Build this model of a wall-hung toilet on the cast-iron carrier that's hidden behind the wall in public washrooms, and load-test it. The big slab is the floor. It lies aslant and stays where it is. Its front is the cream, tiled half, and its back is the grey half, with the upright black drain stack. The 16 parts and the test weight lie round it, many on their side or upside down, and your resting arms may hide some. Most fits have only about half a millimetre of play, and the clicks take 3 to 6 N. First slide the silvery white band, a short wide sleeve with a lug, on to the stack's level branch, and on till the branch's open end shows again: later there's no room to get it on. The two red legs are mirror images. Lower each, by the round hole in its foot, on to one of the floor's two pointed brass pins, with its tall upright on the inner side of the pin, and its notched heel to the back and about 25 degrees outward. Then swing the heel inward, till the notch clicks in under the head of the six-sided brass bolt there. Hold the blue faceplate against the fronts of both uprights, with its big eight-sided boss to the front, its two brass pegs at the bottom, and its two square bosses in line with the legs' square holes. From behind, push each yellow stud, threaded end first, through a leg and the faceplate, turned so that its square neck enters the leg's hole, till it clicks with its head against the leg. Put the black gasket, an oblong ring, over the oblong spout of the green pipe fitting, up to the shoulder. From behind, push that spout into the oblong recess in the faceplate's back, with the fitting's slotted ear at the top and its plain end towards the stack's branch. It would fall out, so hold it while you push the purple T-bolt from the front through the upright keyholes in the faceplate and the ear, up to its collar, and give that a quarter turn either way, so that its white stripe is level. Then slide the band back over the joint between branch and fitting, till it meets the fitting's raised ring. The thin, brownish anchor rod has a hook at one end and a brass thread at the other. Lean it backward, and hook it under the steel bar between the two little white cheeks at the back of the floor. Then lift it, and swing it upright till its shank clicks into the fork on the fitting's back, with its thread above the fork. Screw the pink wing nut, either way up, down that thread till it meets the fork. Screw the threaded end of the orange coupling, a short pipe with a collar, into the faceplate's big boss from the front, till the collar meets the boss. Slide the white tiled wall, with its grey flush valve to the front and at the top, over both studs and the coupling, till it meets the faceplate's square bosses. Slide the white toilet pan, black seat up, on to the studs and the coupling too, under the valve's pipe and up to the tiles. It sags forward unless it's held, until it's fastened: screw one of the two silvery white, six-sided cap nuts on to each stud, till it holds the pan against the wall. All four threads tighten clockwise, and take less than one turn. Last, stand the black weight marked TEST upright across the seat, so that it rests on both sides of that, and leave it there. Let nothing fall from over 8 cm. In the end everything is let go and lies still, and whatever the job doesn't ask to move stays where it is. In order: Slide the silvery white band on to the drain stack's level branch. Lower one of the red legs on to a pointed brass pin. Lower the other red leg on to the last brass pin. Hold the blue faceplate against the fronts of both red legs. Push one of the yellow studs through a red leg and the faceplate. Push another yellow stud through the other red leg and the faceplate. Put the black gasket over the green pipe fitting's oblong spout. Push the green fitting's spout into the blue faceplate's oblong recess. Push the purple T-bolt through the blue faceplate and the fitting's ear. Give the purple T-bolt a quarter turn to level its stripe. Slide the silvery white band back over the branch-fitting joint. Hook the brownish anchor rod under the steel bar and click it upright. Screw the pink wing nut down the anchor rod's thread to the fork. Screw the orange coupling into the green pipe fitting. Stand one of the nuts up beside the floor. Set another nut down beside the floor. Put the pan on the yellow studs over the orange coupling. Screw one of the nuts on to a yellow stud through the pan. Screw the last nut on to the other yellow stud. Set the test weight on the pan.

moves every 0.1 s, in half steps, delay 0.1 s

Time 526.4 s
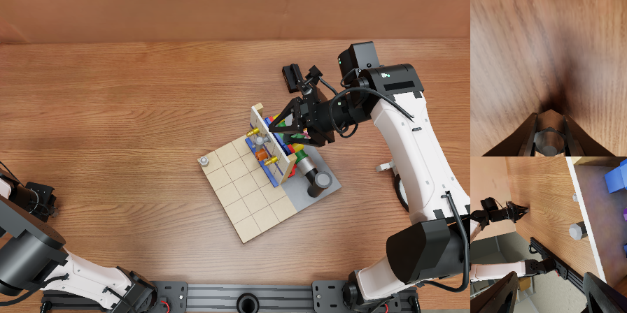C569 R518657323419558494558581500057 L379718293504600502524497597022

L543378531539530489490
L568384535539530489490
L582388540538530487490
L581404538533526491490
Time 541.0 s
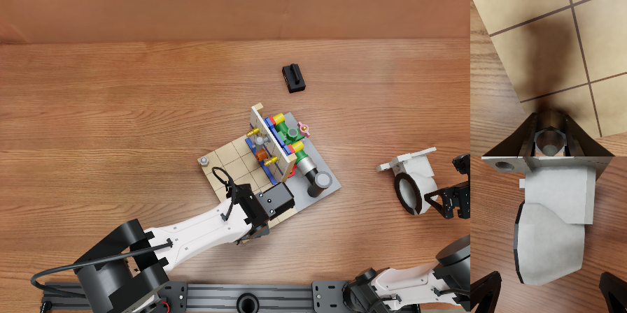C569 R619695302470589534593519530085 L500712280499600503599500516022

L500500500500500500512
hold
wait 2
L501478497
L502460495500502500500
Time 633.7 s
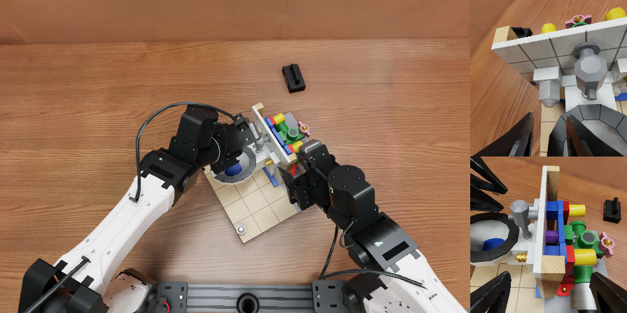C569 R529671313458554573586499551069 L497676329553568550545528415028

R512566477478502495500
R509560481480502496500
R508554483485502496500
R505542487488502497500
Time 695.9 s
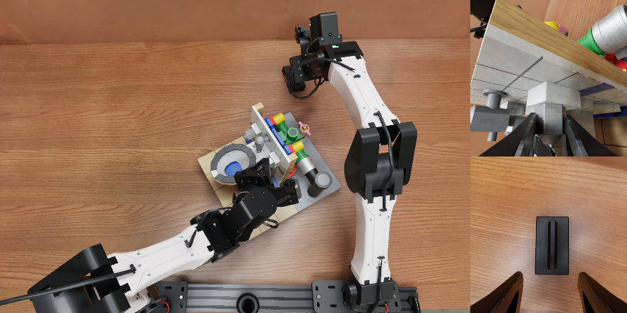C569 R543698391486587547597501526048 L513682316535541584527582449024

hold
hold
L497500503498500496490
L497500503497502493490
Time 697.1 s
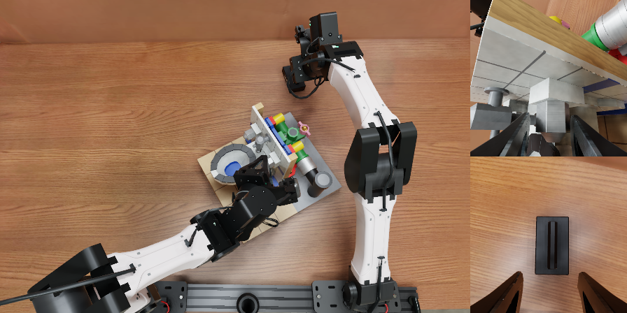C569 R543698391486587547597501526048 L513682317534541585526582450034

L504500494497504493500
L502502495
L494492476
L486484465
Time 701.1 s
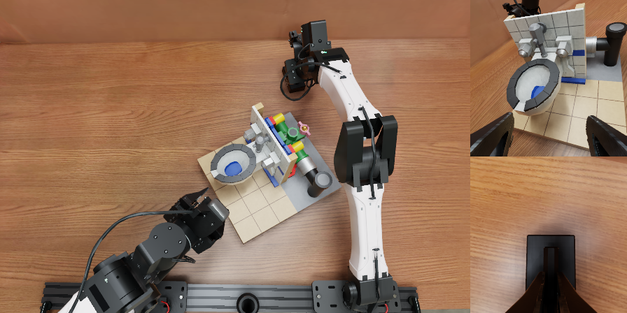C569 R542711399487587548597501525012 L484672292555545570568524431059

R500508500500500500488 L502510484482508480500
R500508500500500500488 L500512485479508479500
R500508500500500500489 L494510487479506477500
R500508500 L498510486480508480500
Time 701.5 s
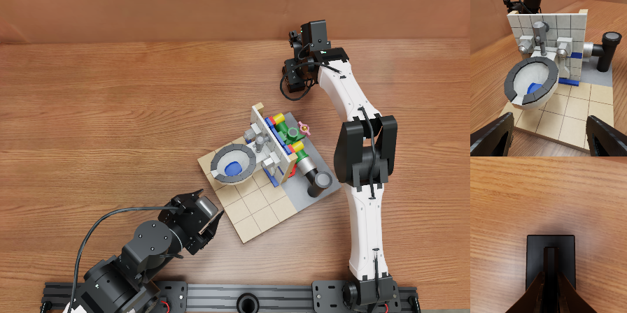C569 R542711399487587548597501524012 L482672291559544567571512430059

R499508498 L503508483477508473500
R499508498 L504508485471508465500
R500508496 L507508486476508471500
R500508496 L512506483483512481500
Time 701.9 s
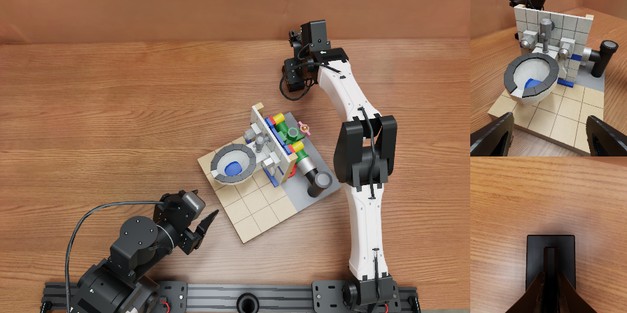C569 R542711400487586549597501524012 L480673291563543565573496432059

R500508496 L517504484491512491500
R500508496 L511504491495508494500
R500508496 L507504492497506497500
R500508496 L506504495497506497500
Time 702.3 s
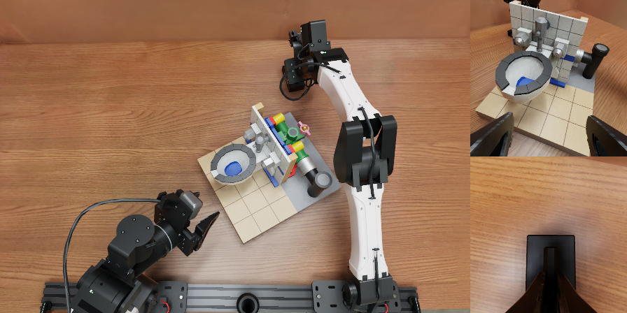C569 R542711400487586549597501524012 L481673289567542561571489430059

R500508496 L505502496
R500506496 L504504498
R500506496
R500506496
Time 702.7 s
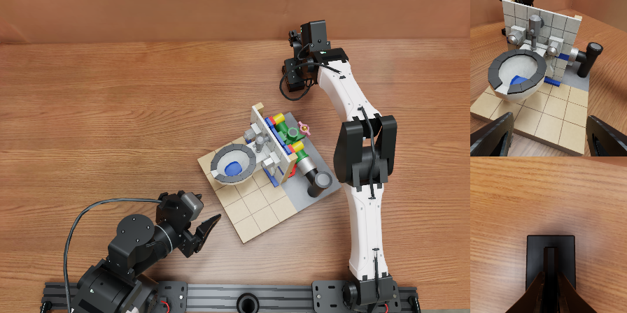C569 R542711400487586549597501524012 L482674288569542559569487429059

R500506496
R500506496
R500506496
R500492491
R498480490
R498464486
R496446482
R494446487
R495446489
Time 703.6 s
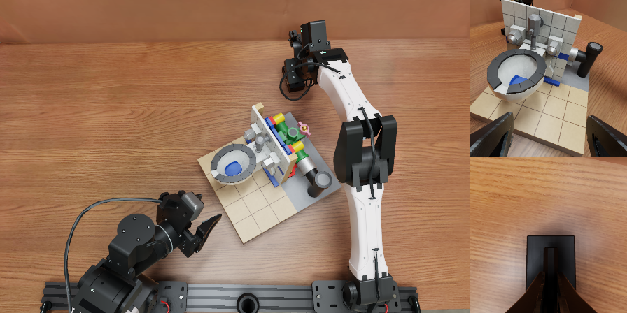C569 R542711399487586549597501524012 L482674289569542558569487428059

R496446495
R498446495
R496446495
R496446495
R496448502
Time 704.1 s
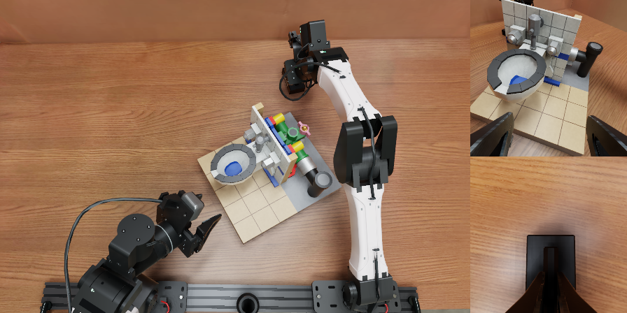C569 R541711397488588546597501524012 L482674289569542559569487428059

R496448511510500502490
R497450512510500502490
R498452516510500502490
R499454518512500501490
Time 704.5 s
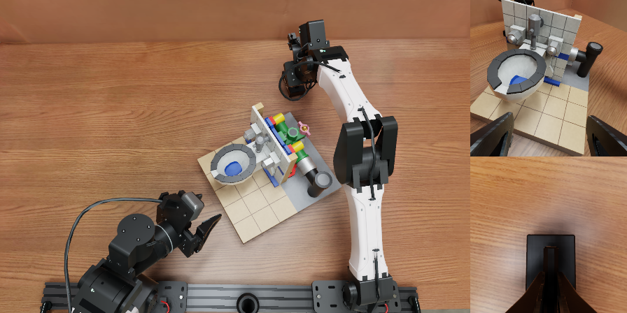C569 R541711395488589543597501524012 L482674289569542559569487428059

R499456522514500502490
R499456522514500502490
R498458521514500502490
R499460518512500501490
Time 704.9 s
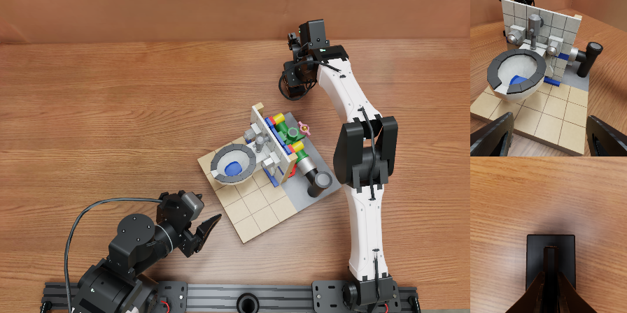C569 R541711395488589543597501524012 L482674289569542559569487428059

R500462515510500502490
R500466511507500501490
R501474506
R502480504
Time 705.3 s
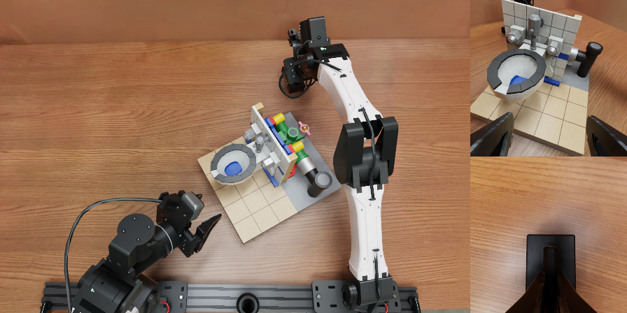C569 R541708397488588546597501524012 L482674289569542559569487428059

R503486501
R503490501
R502494499
R500496500
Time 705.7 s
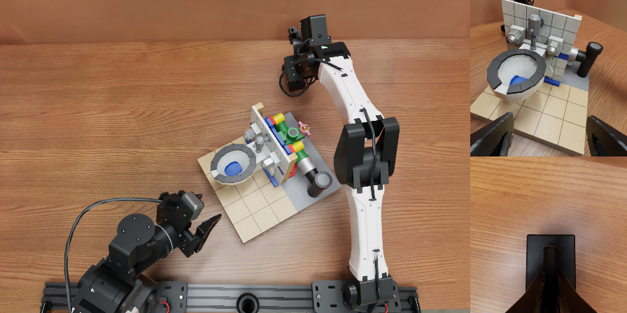C569 R541706397488587547597501524012 L482674289569542559569487428059

hold
hold
hold
hold
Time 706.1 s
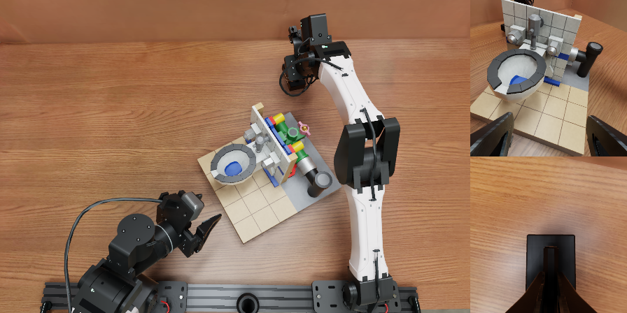C569 R541706397487587547597501524012 L482674289569542559569487428059

R498474495500498500490
R493444490500494500490
R486410480503492501490
R481382478507492501490
R470370468508492503490
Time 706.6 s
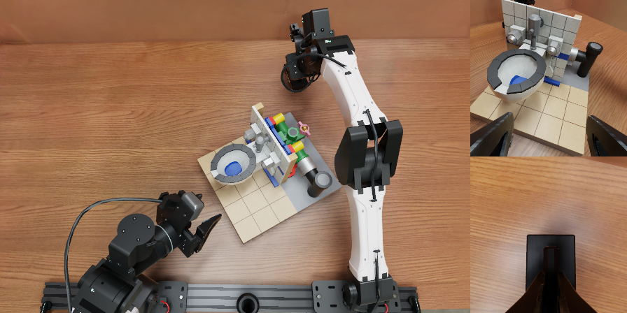C569 R541699394488589544597501525012 L482674289569542559569487428059

R460372459508490503490
R453388449505490502490
R451406441503490501490
R451424436499492503490
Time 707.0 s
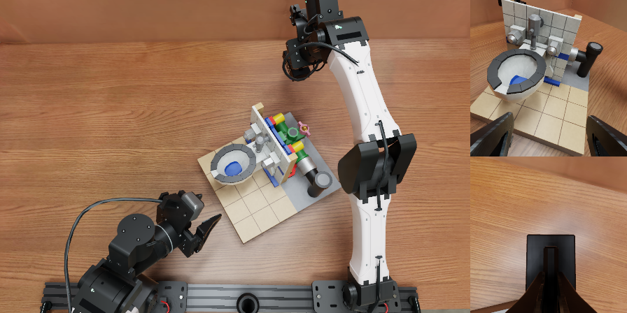C569 R536676386486587547596500529012 L482674289569542559569487428059

R455432435498494501490
R455436430496496502490
R453436429498496501490
R449438426
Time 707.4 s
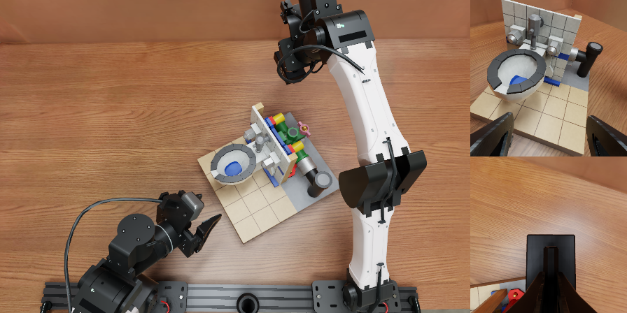C569 R529661374482587546594500535012 L482674289569542559569487428059

R448444425498498501490
R453458429
R456474437496502502490
R464490450496504500490
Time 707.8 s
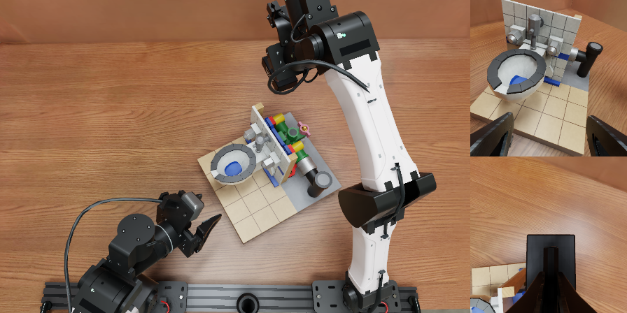C569 R520647360479586547592501540012 L482674289569542559569487428059

R467508447492504497490
R466524441487504495490
R466536443483502492490
R461546443483502492490
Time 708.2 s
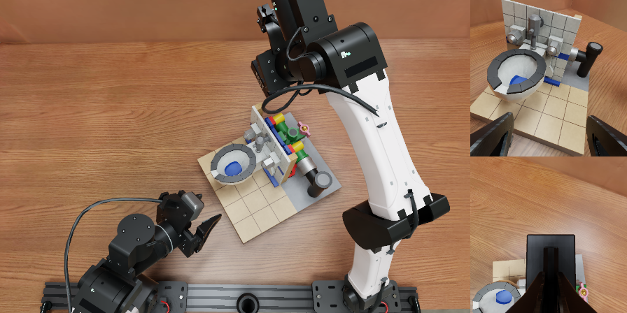C569 R514637349476583550591501542012 L482674289569542559569487428059

R458554442483502492490
R462558445485504491490
R460564446485504491490
R458572446487504491490
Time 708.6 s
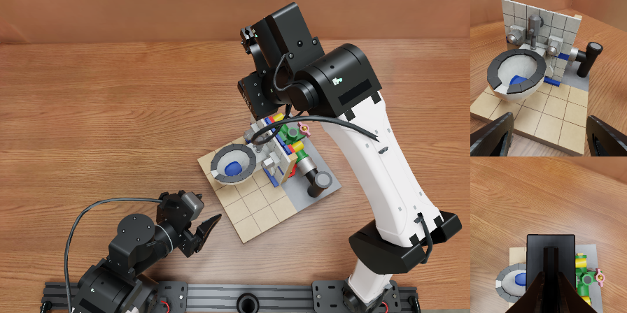C569 R507636336473584547589502546012 L482674289569542559569487428059

R463578451487504491490
R464594455486504489490
R467606456488504488490
R471610460487504486490
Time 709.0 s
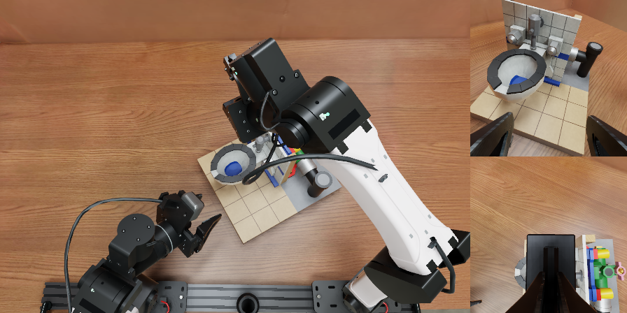C569 R501638327470583547587504549012 L482674289569542559569487428059

R479624468486504484490
R485632481489504485490
R492634488488504483490
R501614493487504482490
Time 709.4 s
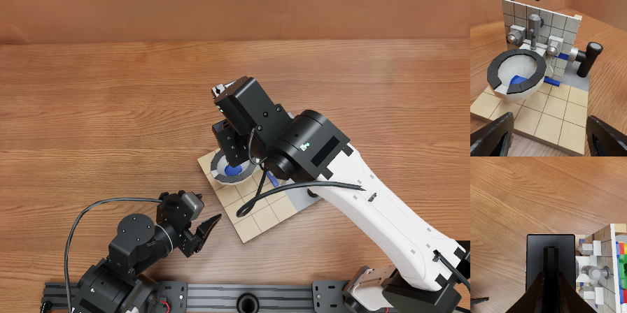C569 R495649319468583545586505552012 L482674289569542559569487428059

R504606498488506483490
R504596505492506486490
R504596505492506486490
R507598501491506484490
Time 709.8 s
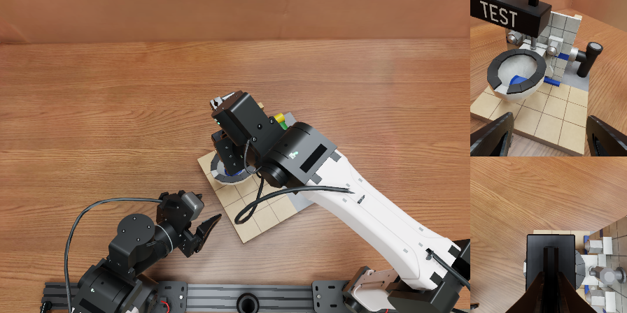C569 R495656319468584544585505552012 L482674289569542559569487428059

R507592501491506484490
R508586499491506484490
R508582499491506484490
R508580499492506486490
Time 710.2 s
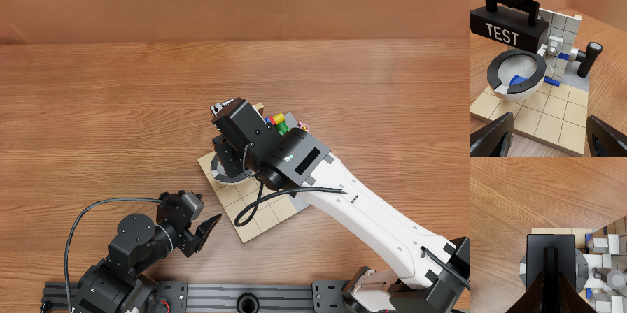C569 R495661319469584544585505552012 L482674289569542559569487428059

R509580500492506486490
R509582500491506484490
R510576498491506484490
R509572500491506484490
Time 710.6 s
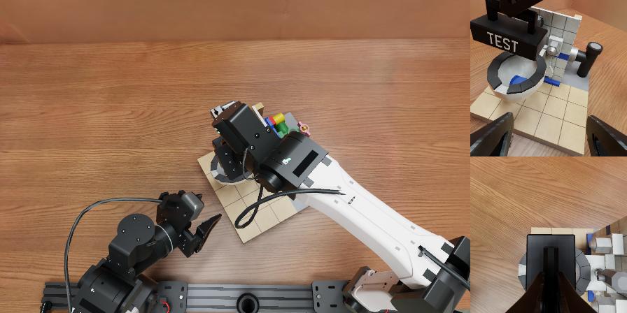C569 R494664319468584544585505552012 L482674289569542559569487428059

R508568499491506484490
R508566499492506486490
R509566500492506486490
R509566500492506486490
R510560498492504486490
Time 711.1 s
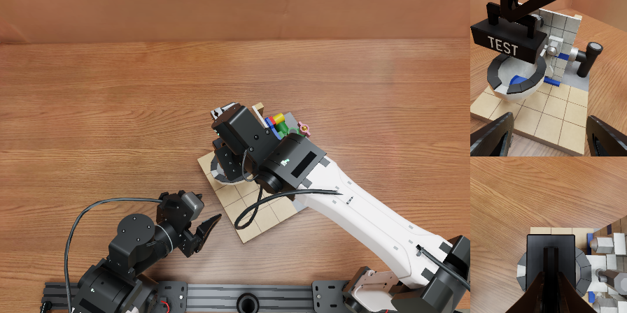C569 R495666319470584544586504551012 L482674289569542559569487428059

R504546500492504488490
R499534503494502492490
R497524503496502495490
R499512503
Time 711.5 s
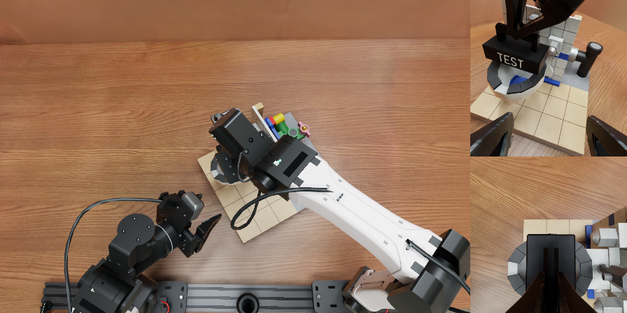C569 R496671319474587542587502549012 L482674289569542559569487428059

hold
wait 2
R500506500
R500512500
R500516500500498500490
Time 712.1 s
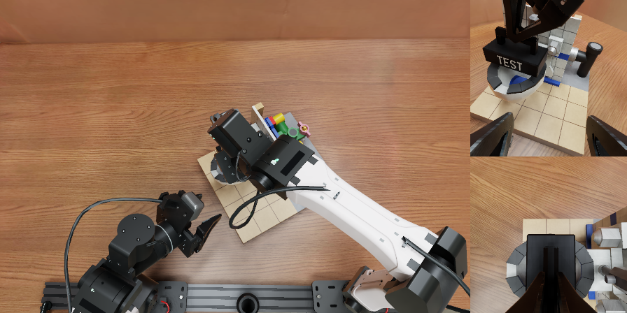C569 R495672319475587542587502549012 L482674289569542559569487428059

R502518499500498500490
R502516499
R503512497
R503510497
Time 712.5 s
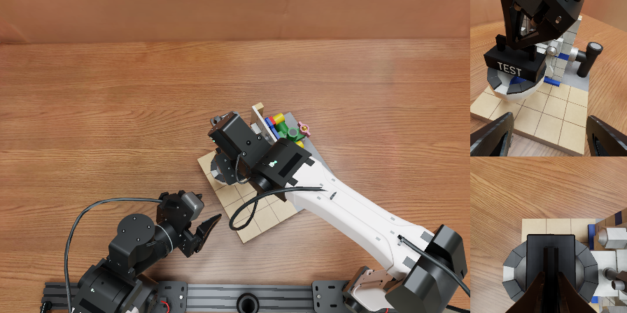C569 R495675319474587543587502549012 L482674289569542559569487428059

R505512496
R506512493
R507514492
R507514492
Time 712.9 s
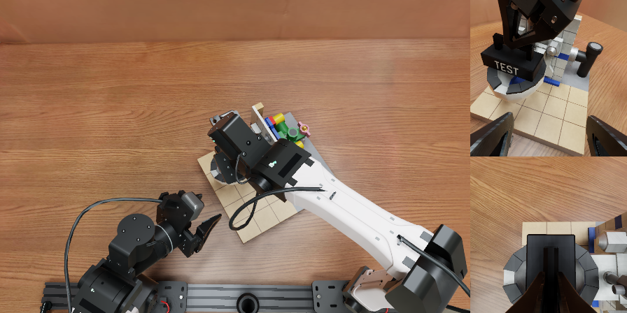C569 R495675320474586544587502549012 L482674289569542559569487428059

R507514490
R507514490
R507514490
R507514490
R506514493
R506512493
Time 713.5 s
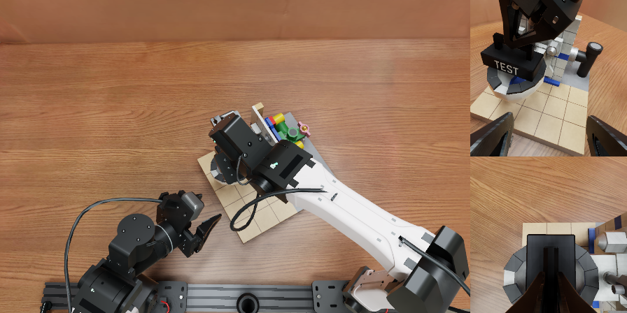C569 R495674320473585545587502549012 L482674289569542559569487428059

R506512493
R505512491
R503512492
R504512494
R504512494
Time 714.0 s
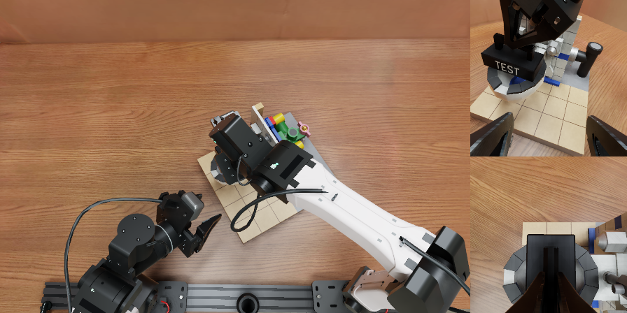C569 R495674320473585544587502550012 L482674289569542559569487428059

R502510495
R502510495
R503510497
R501508497
R501508497
R502508499
R502508499
R501508497
R501508497
R501508497
R502508499
R502508499
R501508497
R501504497
R501500497
R502498499
R502494499
R500492500
R498490501
R495486502
R495486504
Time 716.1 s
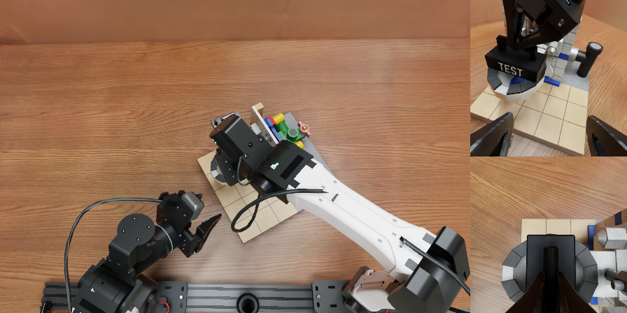C569 R496675319474586543587501550012 L482674289569542559569487428059

R495486504
R495486504
R494488505
R494488507
R494490507
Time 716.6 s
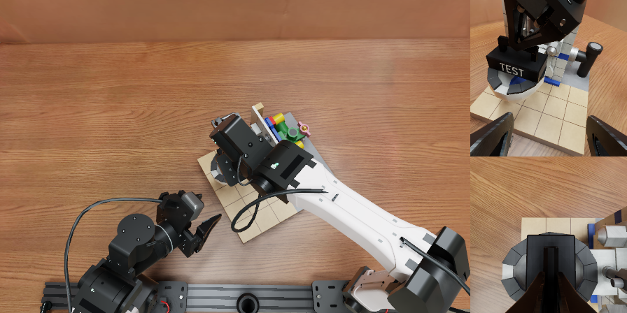C569 R496675318474587543587501550012 L482674289569542559569487428059

R494490507
R494492505
R494494505
R494494507
R494496507
R494496505
R494496505
R495496504
R496496506
R495496504
R497498503
R497498503
R497498503
R497498503
R497498503
R497498503
R497498503
R496498502
R496498502
R496498502
hold
R499500503
R499500503503500501514
hold
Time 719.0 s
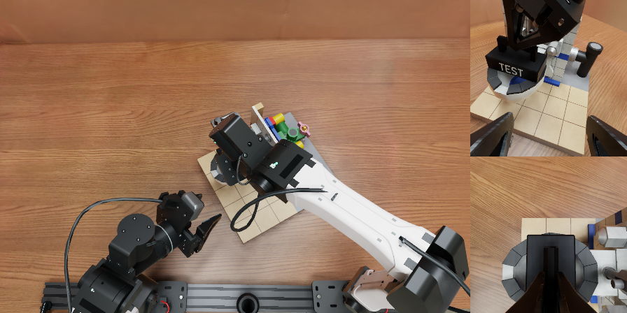C569 R495675319474587543587501550013 L482674289569542559569487428059

R500500500500500500496
R505498496500500500487
R505498496500500500494
R503498497
